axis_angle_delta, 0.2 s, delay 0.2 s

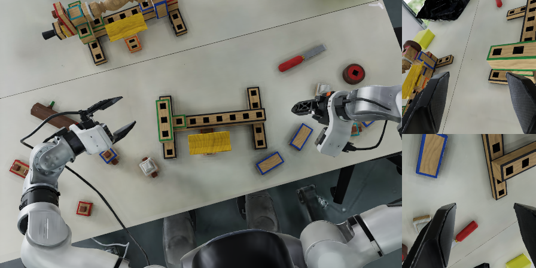R 258 -227 127, 20 35 -91, 35 85 41, 51. L 338 150 150, 42 -85 -33, -84 -22 -50, 54. Camera 146 32 834, 16 -4 -99, -22 -98 0

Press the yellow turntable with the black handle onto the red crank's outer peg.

right position: -0.3 -2.5 -0.8; rotation: 0.07 0.42 -0.90 13.6; gripper: 5.1
left position: 0.3 5.2 -1.0; rotation: -0.39 0.42 0.82 15.2; gripper: 5.5
